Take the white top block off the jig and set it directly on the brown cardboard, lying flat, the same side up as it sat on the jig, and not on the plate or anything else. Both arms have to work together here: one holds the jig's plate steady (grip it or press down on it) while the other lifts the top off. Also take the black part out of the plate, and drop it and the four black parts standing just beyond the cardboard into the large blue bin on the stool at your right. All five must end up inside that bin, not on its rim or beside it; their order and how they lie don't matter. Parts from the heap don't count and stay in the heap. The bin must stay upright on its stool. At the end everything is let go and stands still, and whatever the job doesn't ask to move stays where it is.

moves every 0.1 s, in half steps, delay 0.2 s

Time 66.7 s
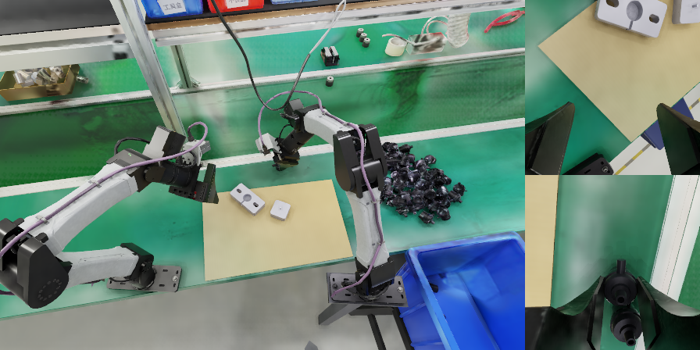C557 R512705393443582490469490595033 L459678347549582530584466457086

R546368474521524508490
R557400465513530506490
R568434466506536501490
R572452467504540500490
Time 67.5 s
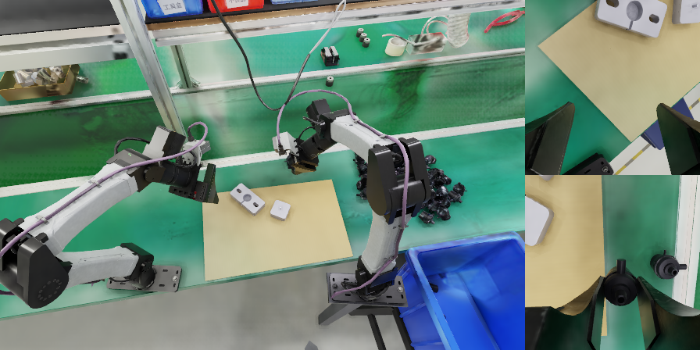C557 R526690378441580505492488599033 L459678347549582530584466457086

R574456468507542497490
R576460467505542496490
R576464464505540496490
R577462463505542496490
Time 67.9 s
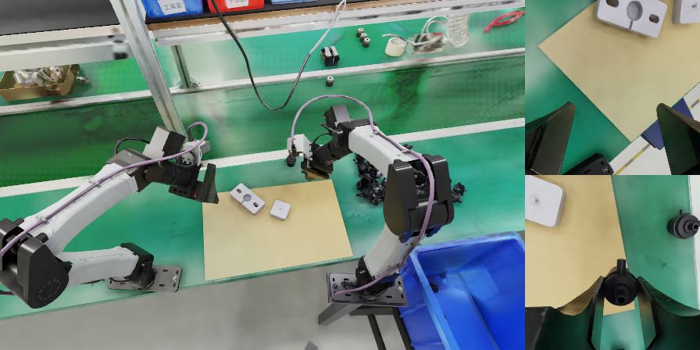C557 R537688371443581513510491599033 L459678347549582530584466457086

R579464459503542495490
R574466459501540494490
R578468456500540493490
R581474449497542493490
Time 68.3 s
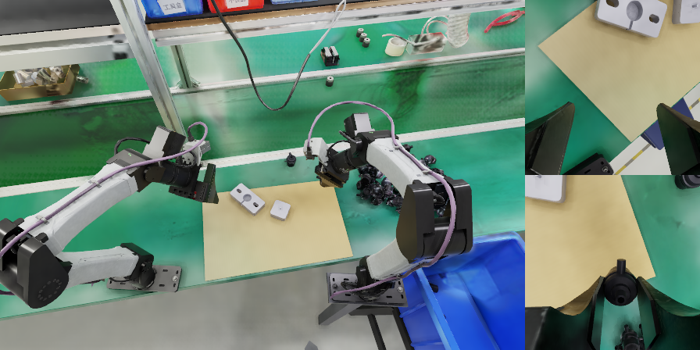C557 R548685365447581524529491595033 L459678347549582530584466457086

R578478445494540494490
R579480440494540494490
R579480440494540494490
R576484441493538493490
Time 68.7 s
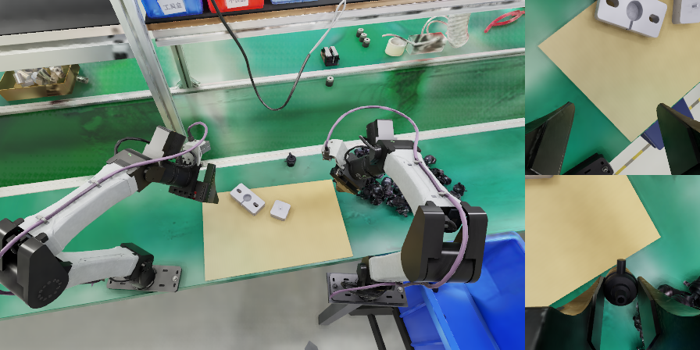C557 R559684359452582531547493588033 L459678347549582530584466457086

R577484439493538493490
R578486438493536493490
R575488438493534493490
R574488437493534493490
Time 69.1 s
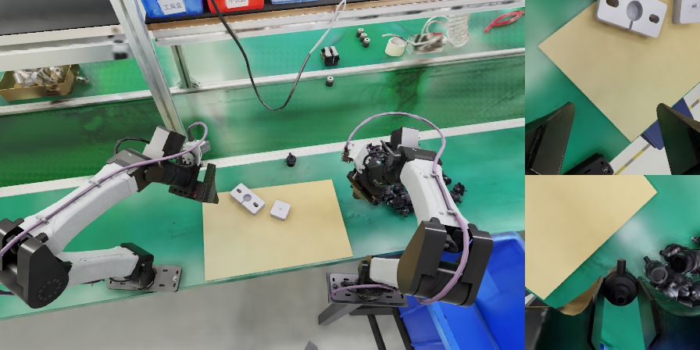C557 R571683352459583537564497577033 L459678347549582530584466457086

R574488437491532492490
R569488437491530492490
R569488437491528492490
R570484435492528490490
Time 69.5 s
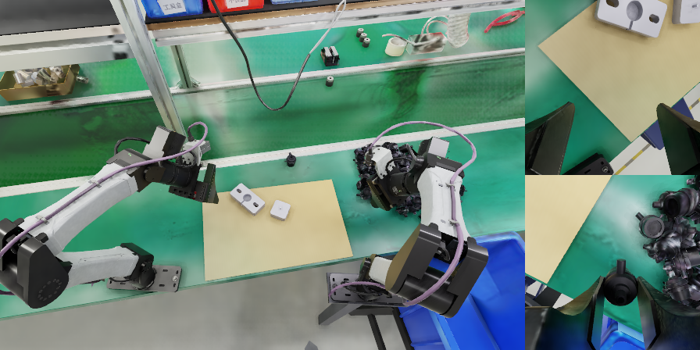C557 R584683345467585541578500562033 L459678347549582530584466457086

R568482439492528490490
R570480440492528490490
R572478441492528490490
R571476445493526489490
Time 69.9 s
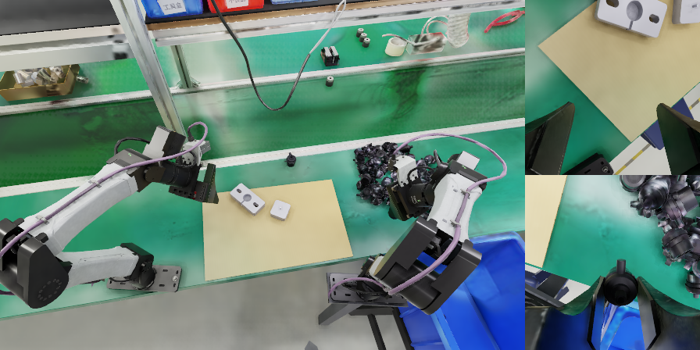C557 R595684337475587542588503547033 L459678347549582530584466457086

R571476442490526489490
R570474440490528489490
R567474440489526491490
R565476436489528491490
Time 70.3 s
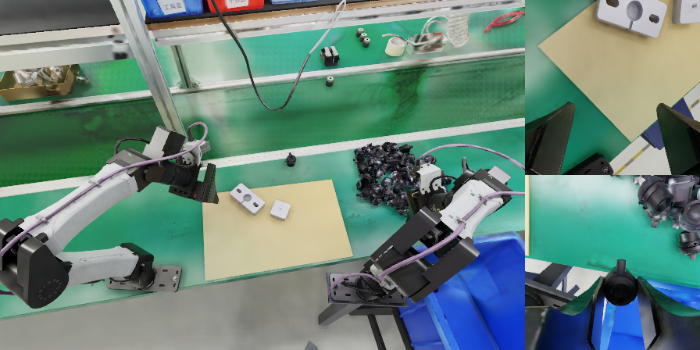C557 R607683330483588543595504529033 L459678347549582530584466457086

R562476433488528493490
R558476432488528493490
R559474431486528492490
R557474427486528492490
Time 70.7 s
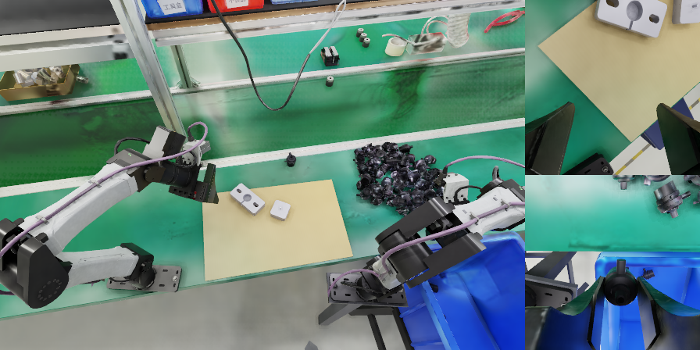C557 R617683321491590543599504511033 L459678347549582530584466457086

R553474429486528492490
R545476434485526493490
R537476443487520494490
R531476449487518494490
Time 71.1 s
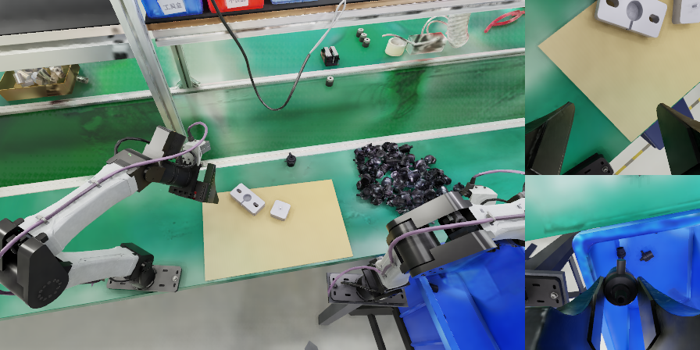C557 R626683312499592540600504495033 L459678347549582530584466457086

R525474455490516494490
R520474460490514494490
R512474470491510495490
R510476473491508495490
